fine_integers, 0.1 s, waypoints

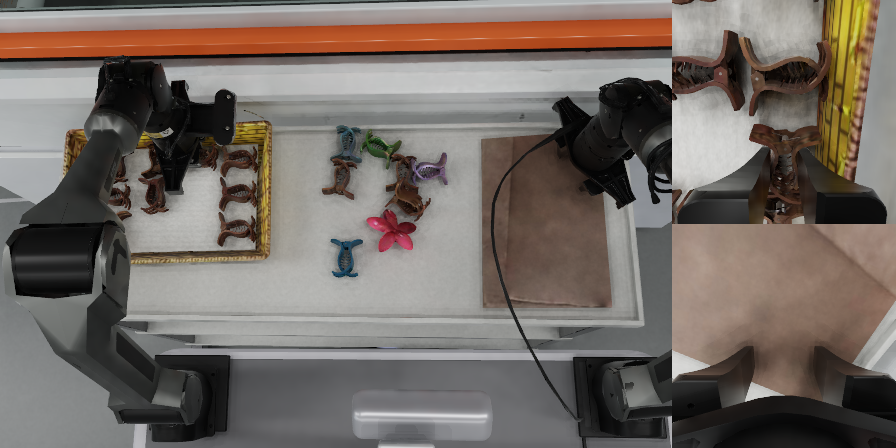R 311 -270 -59, 4 2 -100, 90 44 5, 51. L 352 291 -41, 0 0 -100, 100 -1 0, 19. Camera 3 0 846, 25 8 -96, -2 -100 -9
31059,-26956,-5944,16457,26442,590,5080,35163,29052,-4056,22282,22117,-53,1897

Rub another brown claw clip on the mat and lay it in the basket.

29851,-27337,-5950,16359,26862,201,4980,35163,29052,-4256,22284,22081,-4,0
